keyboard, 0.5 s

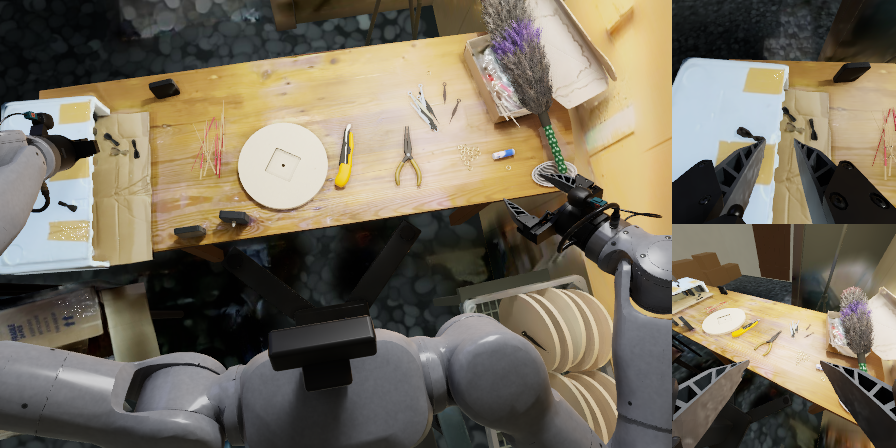R 340 762 212, -45 58 67, 83 1 55, 82. L -530 876 327, -9 90 43, 98 2 18, 32. Camera 1287, 0 98 19, 100 0 0

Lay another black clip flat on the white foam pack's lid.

L> d70 f58 w4 i12 q17 j4
